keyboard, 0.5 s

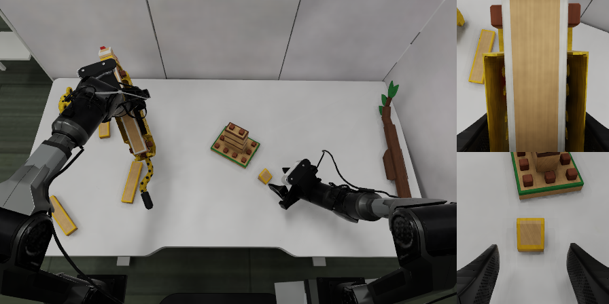R 158 792 295, -58 64 51, 66 1 75, 56. L -250 633 431, -11 86 50, 93 -9 35, 63. Camera 856, 1 90 43, 100 -2 0

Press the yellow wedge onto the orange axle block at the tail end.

R> a15 f16 w12 i1 L> x40
